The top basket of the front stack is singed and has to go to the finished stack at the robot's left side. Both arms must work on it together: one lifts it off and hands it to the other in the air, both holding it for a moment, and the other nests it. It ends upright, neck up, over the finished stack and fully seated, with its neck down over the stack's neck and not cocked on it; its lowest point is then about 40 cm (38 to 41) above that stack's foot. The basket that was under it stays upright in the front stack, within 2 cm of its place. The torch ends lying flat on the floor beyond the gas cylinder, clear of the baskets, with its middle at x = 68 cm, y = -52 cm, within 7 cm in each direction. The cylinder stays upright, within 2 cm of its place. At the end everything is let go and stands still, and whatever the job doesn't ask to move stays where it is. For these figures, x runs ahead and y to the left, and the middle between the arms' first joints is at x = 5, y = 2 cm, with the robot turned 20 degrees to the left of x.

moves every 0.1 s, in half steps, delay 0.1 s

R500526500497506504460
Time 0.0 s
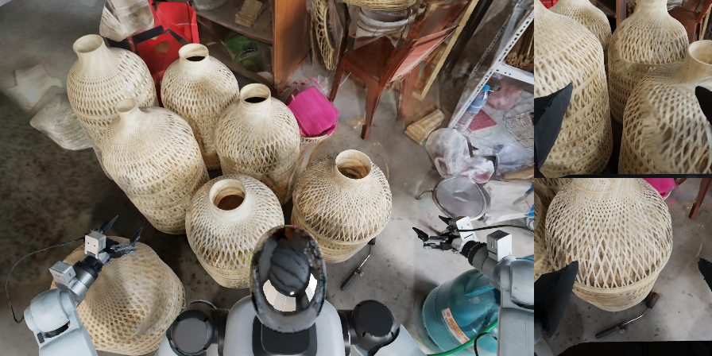C558 R619724353469558575592500539092e616695210 L395721355535526590593500463093e405740214

R500552498497512505460
R497584495494520509460
R495600495491524513470
R491618494489526514482e482500486
R493624494489528514490e489498492
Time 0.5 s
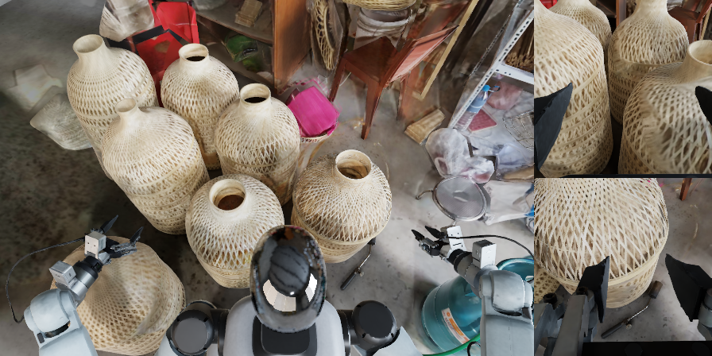C558 R621741353478559577597507523042e613698207 L395721355535526590593500463093e405740214

R489630492489528516500
R489630494491528516500
R489630494491528516500
R489628494488528518500
R489628494488528518500
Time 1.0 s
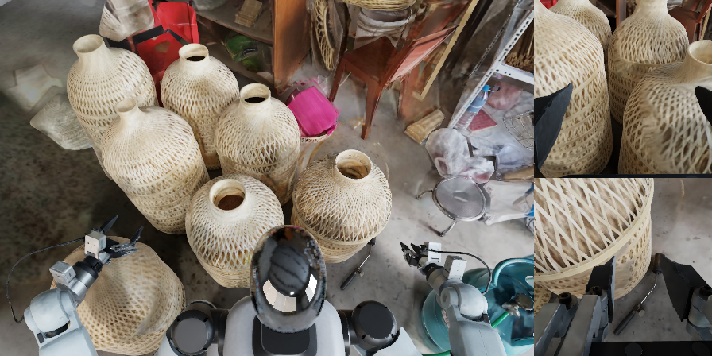C558 R622777351493565576597521492036e615701208 L395721355535526590593500463093e405740214

R491628496491528516500
R493630494491530516500e540550533
R497630493489530516500e541554539
R495628495489530516500
R497630495489530514500
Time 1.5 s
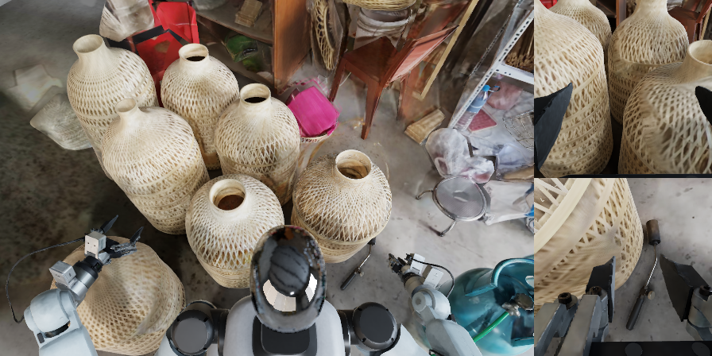C558 R621808350504571571588532464036e625712218 L395721355535526590593500463093e405740214

R497632493489530514500
R500632492489530514500
R502616492489526512500
R501600494492522511500
R503576496494516507500
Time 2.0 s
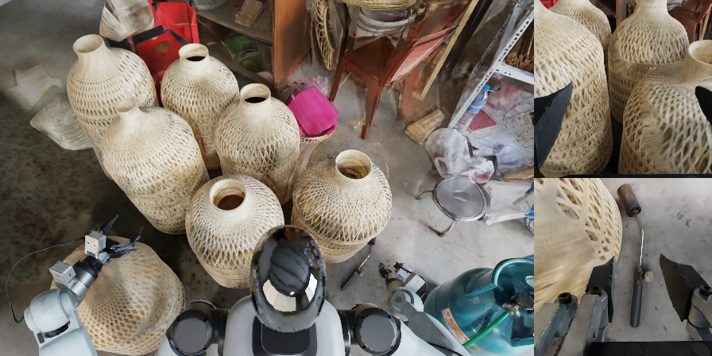C558 R621835349512576564573537443036e634724230 L395721355535526590593500463093e405740214

R503562496495514505500
R504534499497508504500
R502512500
hold
hold
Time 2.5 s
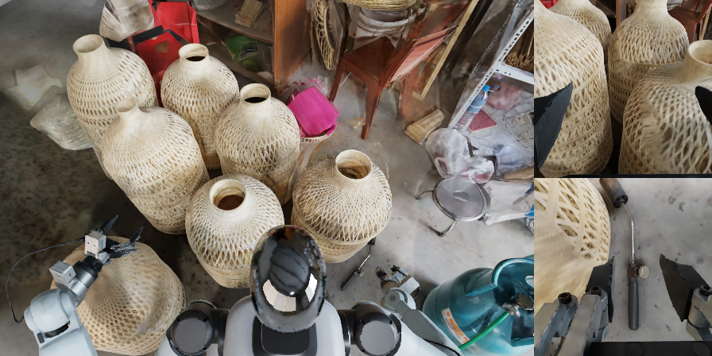C558 R621845349514578561567538436036e634732235 L395721355535526590593500463093e405740214

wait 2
R498520508
R498540518
R498562530
R499576536
R496590542
R495596544
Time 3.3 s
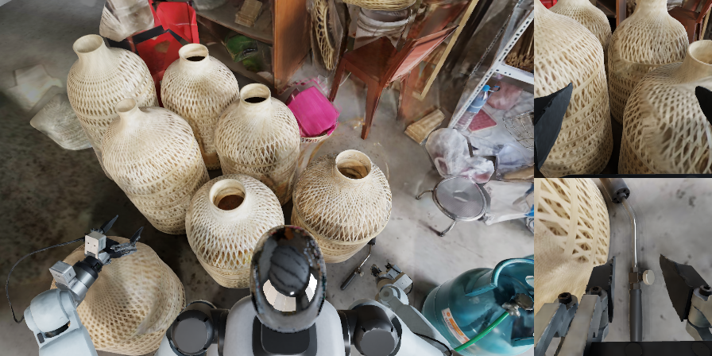C558 R620858356513578561567538436036e632745240 L395721355535526590593500463093e405740214

R497598546
R501598547
R505594546
R507588546
R508572540
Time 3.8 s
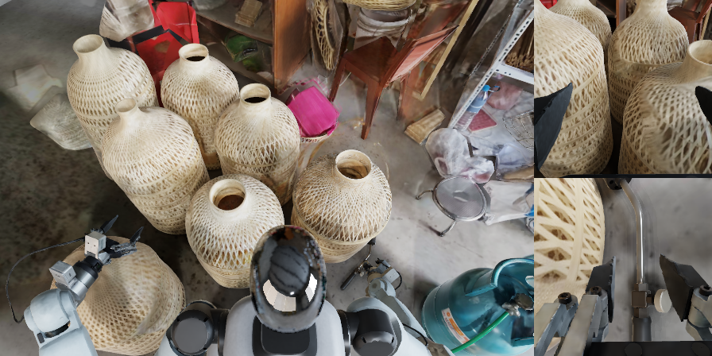C558 R619883369513578561567538437036e621767251 L395721355535526590593500463093e405740214

R509560535
R509542526
R509532518
R504516509
R502506500
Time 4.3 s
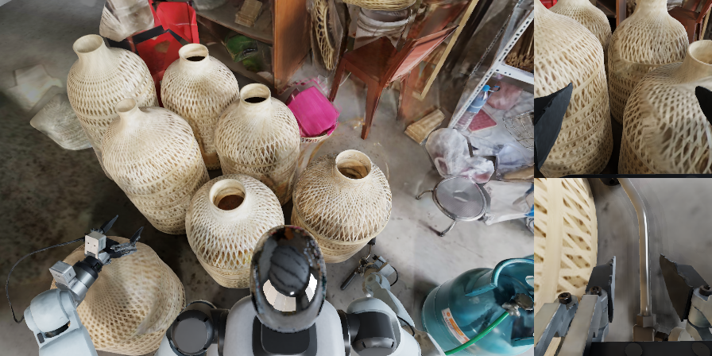C558 R621893375514578561567538436036e615775259 L395721355535526590593500463093e405740214

hold
hold
R502504500
R504508503
R505510505
R505508505
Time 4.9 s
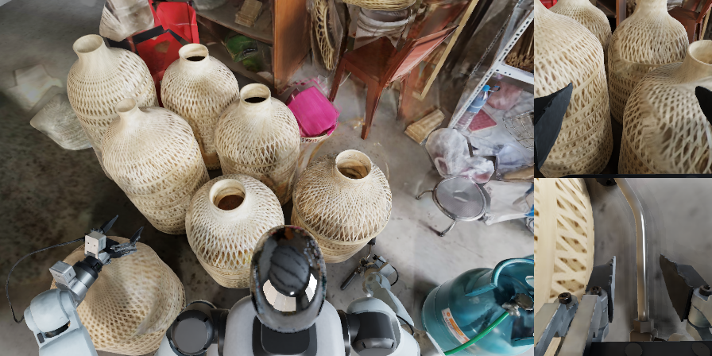C558 R621894376514578561567538436036e615776260 L395721355535526590593500463093e405740214

R505508503
R504508503
R503508505
R503508505
R503508505
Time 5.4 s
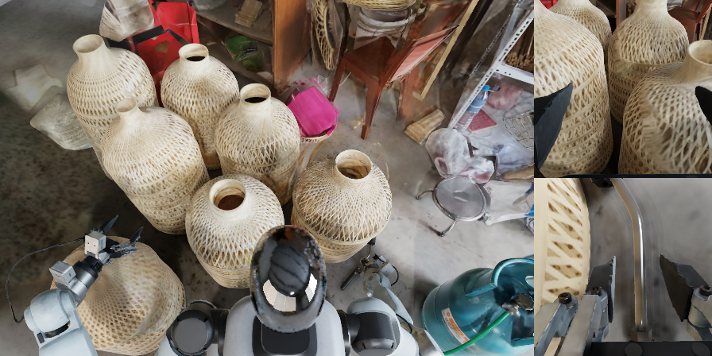C558 R622895377514578561567538436036e614777262 L395721355535526590593500463093e405740214

R503510505
R503508507
R503508507
R501508506
R499508504
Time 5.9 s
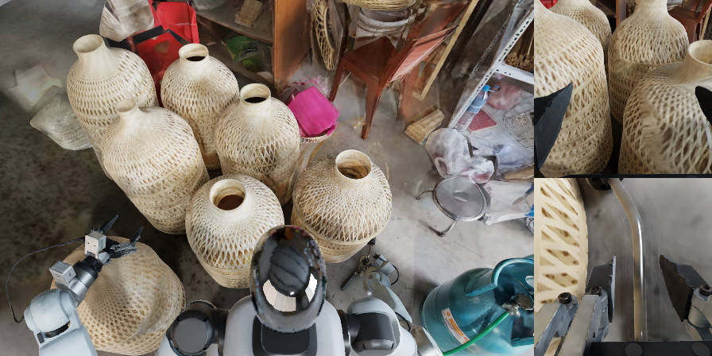C558 R623897378514578561567538436036e613778264 L395721355535526590593500463093e405740214

R499506504
R500506502
R501506504
R501508504
R499506504
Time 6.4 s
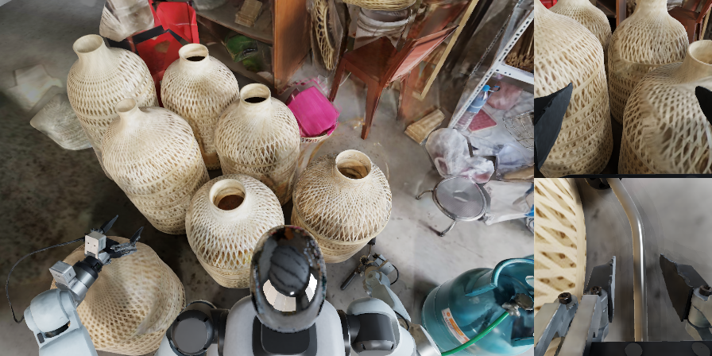C558 R623899379514578561567538436036e612779266 L395721355535526590593500463093e405740214

R500506502
R499506504
R501506504
R500500500
R500500500
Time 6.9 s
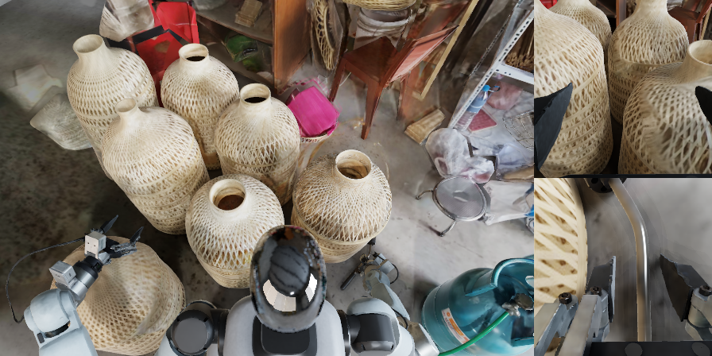C558 R624899381514578561567538436036e612779267 L395721355535526590593500463093e405740214

hold
hold
R502500500500500500464
R502500500500500500464
R500500500500500500474
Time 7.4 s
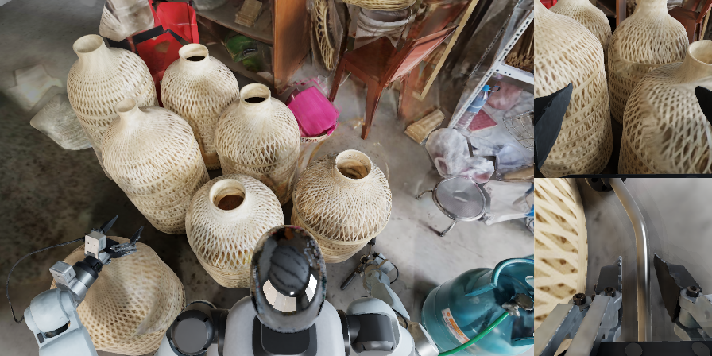C558 R624899381513578561567538436017e612779267 L395721355535526590593500463093e405740214

R500500500502500500492
R500500500502500500492
R500498500500500500492
hold
hold
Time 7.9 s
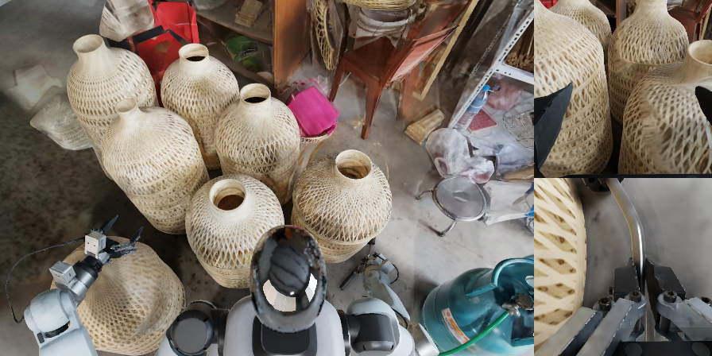C558 R624900381513578561567538436009e612779267 L395721355535526590593500463093e405740214

hold
hold
R504492501502502498492
R510484500
R530474502502510498492
R548466504502516498492
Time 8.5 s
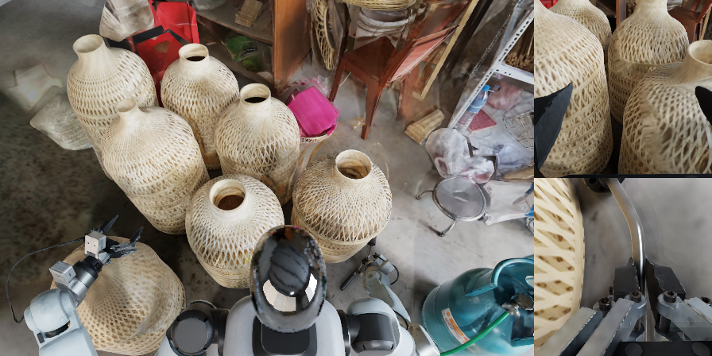C558 R626898379516578560565537434009e612779266 L395721355535526590593500463093e405740214

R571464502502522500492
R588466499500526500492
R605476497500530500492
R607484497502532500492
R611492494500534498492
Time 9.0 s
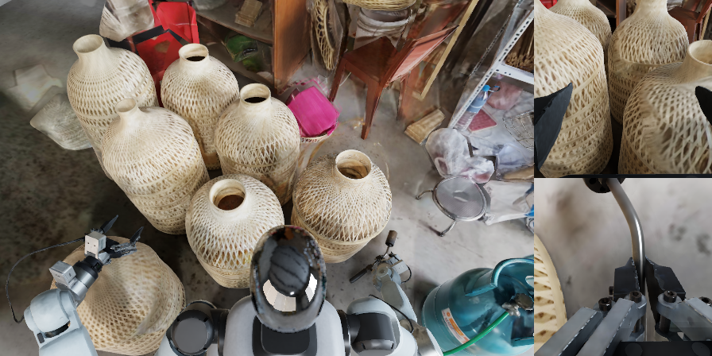C558 R647892377528579555548538421009e613778266 L395721355535526590593500463093e405740214

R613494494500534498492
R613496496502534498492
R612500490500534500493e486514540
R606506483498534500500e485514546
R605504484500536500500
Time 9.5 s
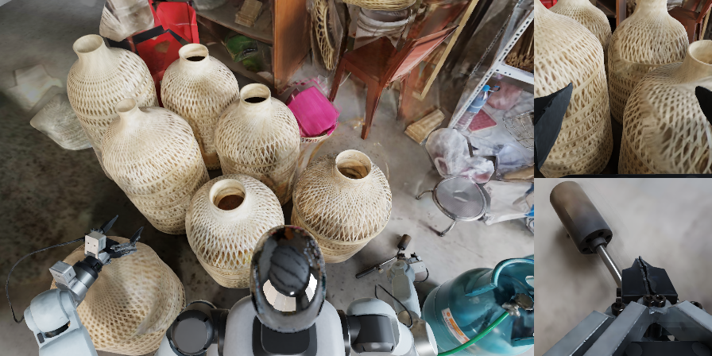C558 R672891376542578546526538411000e612780272 L395721355535526590593500463093e405740214

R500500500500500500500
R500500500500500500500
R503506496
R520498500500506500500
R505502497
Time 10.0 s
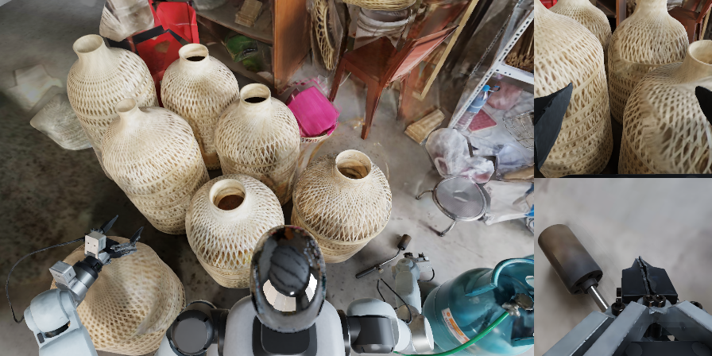C558 R679891376546578543519539410000e611781276 L395721355535526590593500463093e405740214

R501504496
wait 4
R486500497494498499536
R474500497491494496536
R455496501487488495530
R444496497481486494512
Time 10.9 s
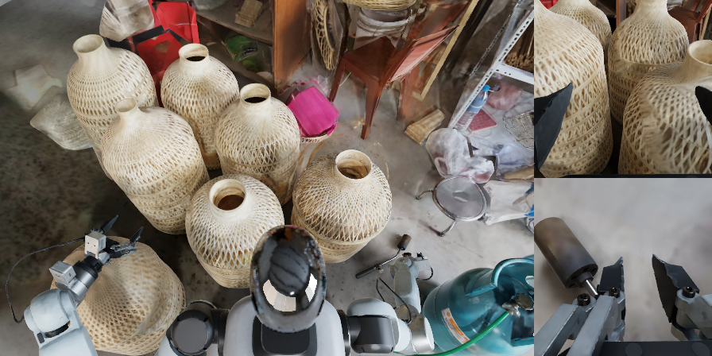C558 R675891374546580538522532408033e611780276 L395721355535526590593500463093e405740214

R429492498477482491500
R423490499473480491500
R420494500473480493500
R424496503477482493500
R438506512481484494500e480514518
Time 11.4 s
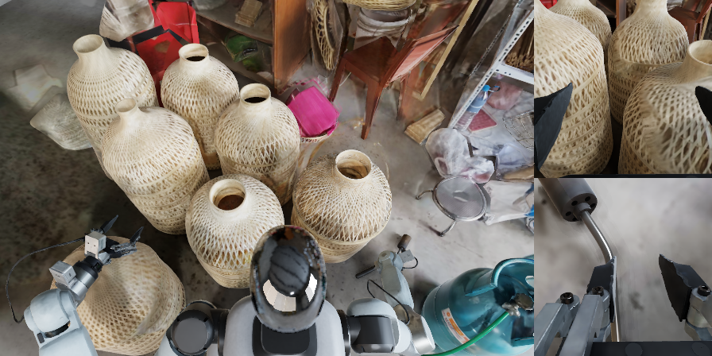C558 R660890372548584527535510407035e610781275 L395721355535526590593500463093e405740214

R452516517485486495500e476516530
R478520516490494498500
R498524512
R507514506
R502506500
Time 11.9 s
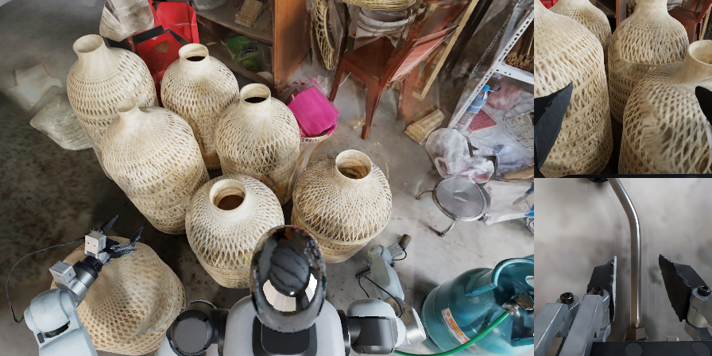C558 R653894375548585522542500409035e607783281 L395721355535526590593500463093e405740214

hold
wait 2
R500504502
R502508502
R502510500
R504510499
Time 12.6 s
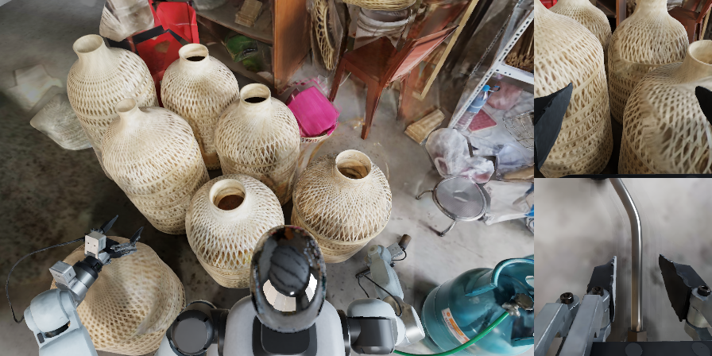C558 R653895376548585522542499409035e606783283 L395721355535526590593500463093e405740214

R504510501
R504510501
R504508501
R504508501
R504508503
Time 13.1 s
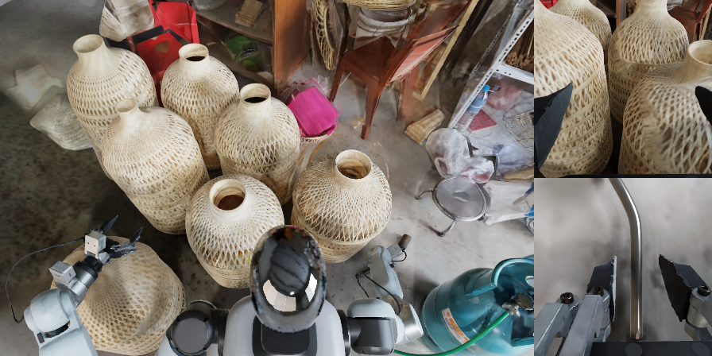C558 R654898376548585522542499409035e605784284 L395721355535526590593500463093e405740214

R504510503
R506510501
R504508499
R504506501
R504508503
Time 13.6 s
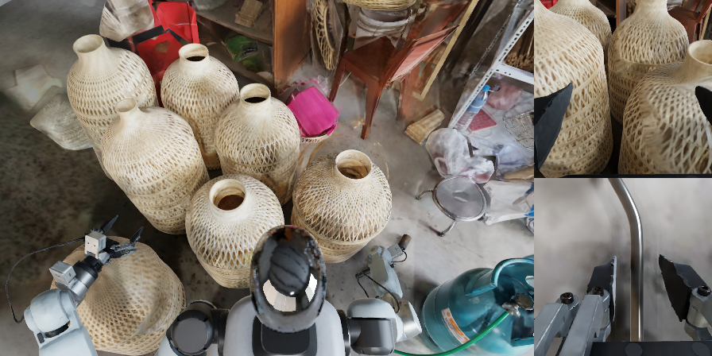C558 R655900376548585522542499409035e605784286 L395721355535526590593500463093e405740214

R504506503
R504506501
R504504501
R504504501
R504506503
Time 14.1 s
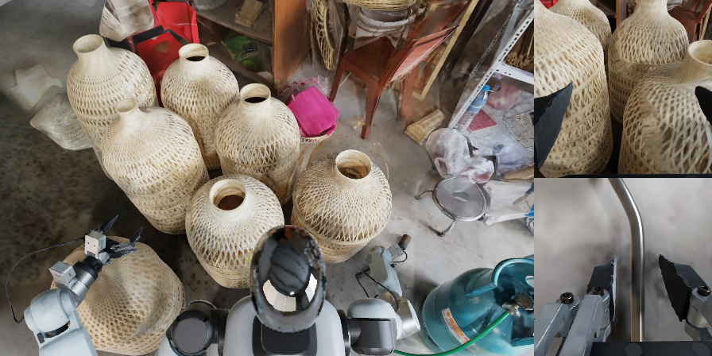C558 R656901376548585522542499409035e604784288 L395721355535526590593500463093e405740214

R500500500
R500500500
hold
hold
hold
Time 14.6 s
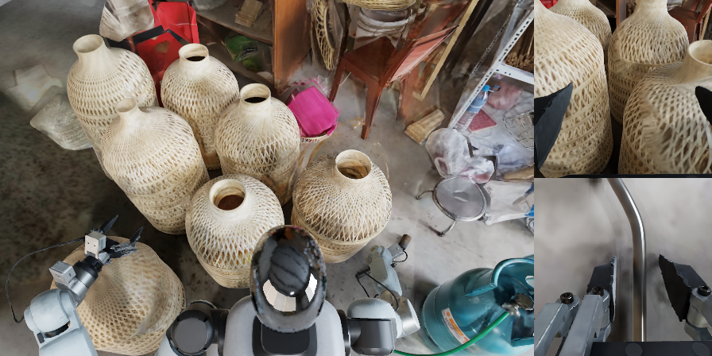C558 R657901377548585522542499409035e604784289 L395721355535526590593500463093e405740214

R500500500500500500465
R500500500500500500465
R500500500500500500475
R500500500500500500491
R500500500500500500491
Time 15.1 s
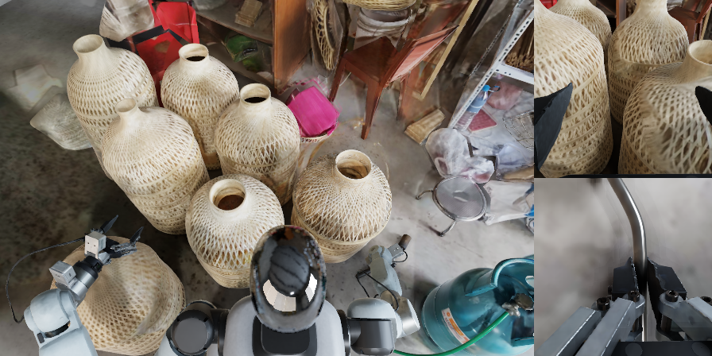C558 R657901377548585522542499409010e604784289 L395721355535526590593500463093e405740214

R500500500500500500491
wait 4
R500496500
R500492500
R502486500
R507482504
R515480505
R518482504
R512488502
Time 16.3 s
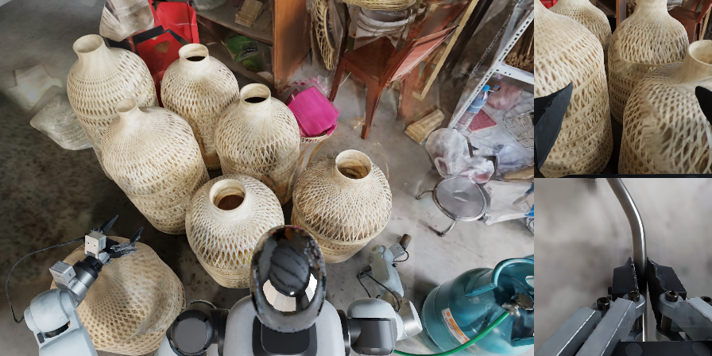C558 R658899376548585522543499410010e606783287 L395721355535526590593500463093e405740214

R507492504
R505492505
R505492505
R505492505
R505494505
R504496503
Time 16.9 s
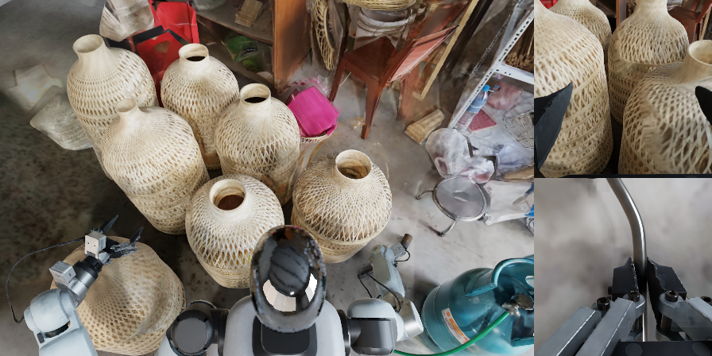C558 R658898376548585522542499409010e606783287 L395721355535526590593500463093e405740214

R504496503
R504496503
hold
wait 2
R510500500
R518500500500498500491
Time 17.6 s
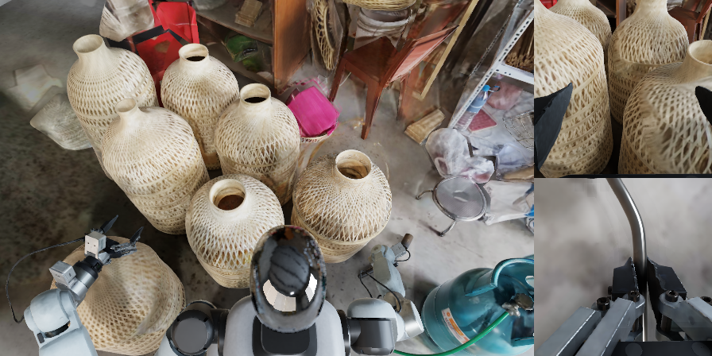C558 R659898377548585522542499409010e607782287 L395721355535526590593500463093e405740214

R535500497500496500491
R546500493500494500491
R559500489498494500491
R568500487498494500491
R572500488498492500491
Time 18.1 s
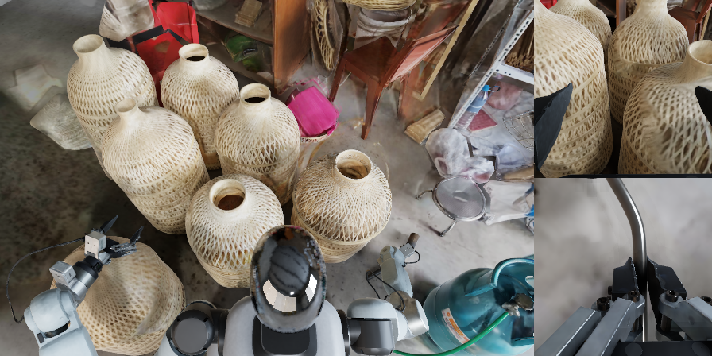C558 R669897376547585525546500411010e610780288 L395721355535526590593500463093e405740214

R572500486498492500491
R566506487
R558510487498496500491
R543516488
R535520487
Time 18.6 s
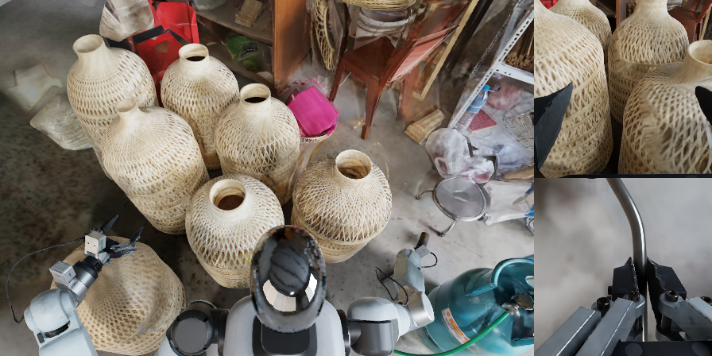C558 R685898375546585528552500415010e613776295 L395721355535526590593500463093e405740214

R521520488
R512516492
R506510493
R503504495
R499502496
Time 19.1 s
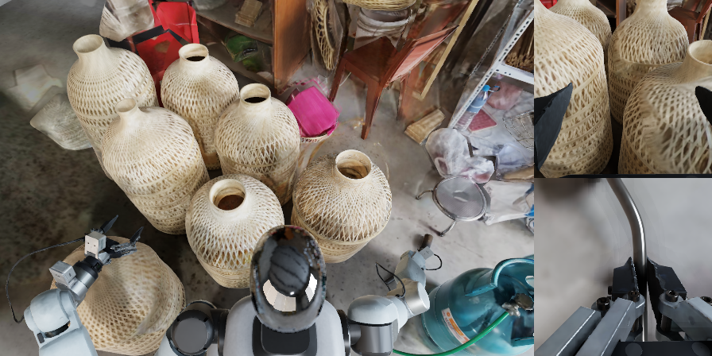C558 R689901374546585527551499414010e612775302 L395721355535526590593500463093e405740214

hold
hold
hold
hold
R500502498500500500533
R500500498500500500533
